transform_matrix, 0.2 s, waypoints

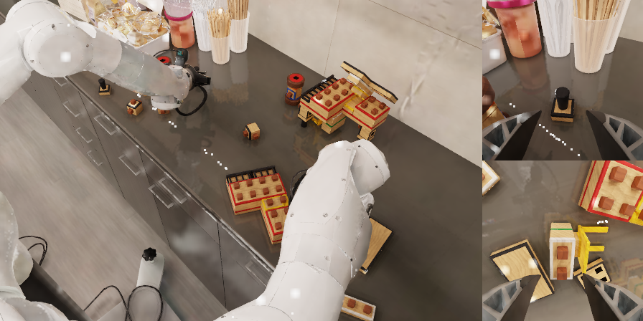R 546 -291 114, 29 9 -95, 23 96 16, 40. L 659 338 63, 67 55 -51, 62 -78 -3, 45. Camera 133 -458 807, 42 46 -78, 74 -67 0
right matrix: -0.928 0.228 0.293 0.546 0.265 0.960 0.092 -0.291 -0.261 0.163 -0.952 0.114; gripper: 0.040
left matrix: 0.417 0.619 0.666 0.659 0.292 -0.785 0.546 0.338 0.861 -0.033 -0.508 0.063; gripper: 0.045

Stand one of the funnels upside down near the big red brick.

right matrix: -0.928 0.228 0.293 0.546 0.265 0.960 0.091 -0.291 -0.261 0.163 -0.952 0.114
left matrix: 0.421 0.615 0.666 0.659 0.277 -0.787 0.551 0.339 0.864 -0.048 -0.502 0.055; gripper: 0.044
